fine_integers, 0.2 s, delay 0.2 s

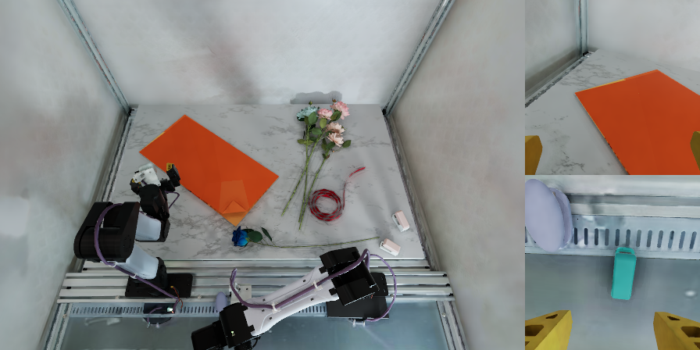R -110 46 81, 11 4 -99, 3 -100 -4, 53. L 353 353 124, 94 30 -16, 32 -94 13, 93. Camera -162 -8 967, 51 -1 -86, -1 -100 1
-11049,4598,8143,-30937,-425,-1747,5321,35300,35256,12392,-22462,-5038,-19572,9300

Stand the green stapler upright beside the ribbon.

-10797,4027,7067,-31414,246,-2783,5358,35303,35258,12410,-22456,-5040,-19580,9300
